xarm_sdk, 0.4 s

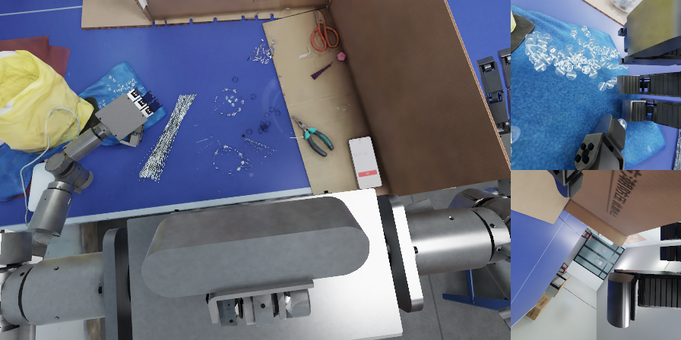R 263 -500 345, 94 0 -34, -34 1 -94, 124, tips -60 -28 152, -103 -170 146, -78 -190 142, -5 -90 64. L 451 316 8, 28 12 -95, 82 -55 17, 8, tips -57 97 112, -56 112 112, -29 126 116, -11 105 32. Camera 65 -2 910, 17 -2 -99, -12 -99 0
right.set_servo_cartesian([263.2, -499.8, 345.0, -109.9, 0.6, -90.0])
right.set_gripper_position(850)
right.move_thumb(-60.3, -28.3, 151.9)
right.move_index(-103.0, -169.7, 145.8)
right.move_middle(-78.5, -190.0, 142.2)
right.move_ring(-5.5, -89.9, 63.8)
left.set_servo_cartesian([450.8, 315.6, 7.6, 170.1, -14.7, 58.4])
left.set_gripper_position(55)
left.move_thumb(-57.0, 97.0, 112.1)
left.move_index(-56.0, 112.4, 111.5)
left.move_middle(-28.8, 126.5, 115.9)
left.move_ring(-11.3, 105.1, 32.2)

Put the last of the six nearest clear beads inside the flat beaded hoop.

right.set_servo_cartesian([263.3, -499.9, 344.7, -110.0, 0.6, -90.0])
right.move_index(-102.8, -169.5, 145.9)
right.move_middle(-78.6, -190.3, 142.1)
left.set_servo_cartesian([450.3, 315.7, 33.2, 170.2, -14.3, 58.4])
left.set_gripper_position(53)
left.move_thumb(-57.0, 96.6, 112.7)
left.move_index(-56.1, 113.0, 111.9)
left.move_ring(-11.3, 105.1, 32.3)
